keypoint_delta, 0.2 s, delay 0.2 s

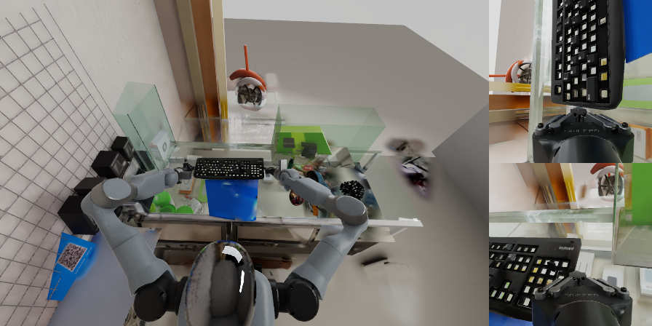R 161 1018 773, -33 63 70, 94 21 26, 0. L -304 1016 767, 22 65 73, 1 75 -67, 0. Camera 1054, 2 78 62, 100 -3 0

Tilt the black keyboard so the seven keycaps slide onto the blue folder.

R491504463496487509496486510 L507506460502488511502486509
